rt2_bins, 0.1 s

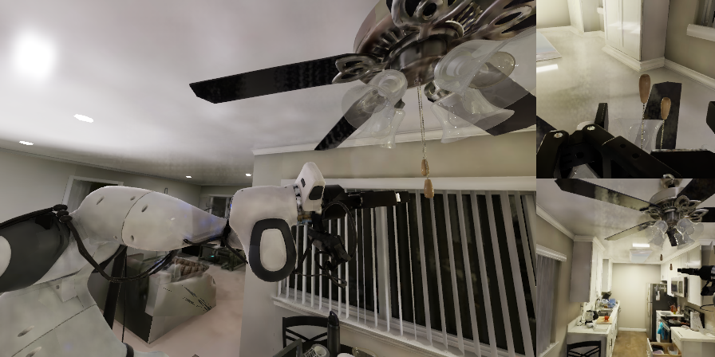R 497 -56 1059, 98 -13 13, 13 99 0, 88. Camera 166 -375 1025, 17 97 16, 98 -18 6

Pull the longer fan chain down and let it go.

1 128 128 128 128 128 128 0
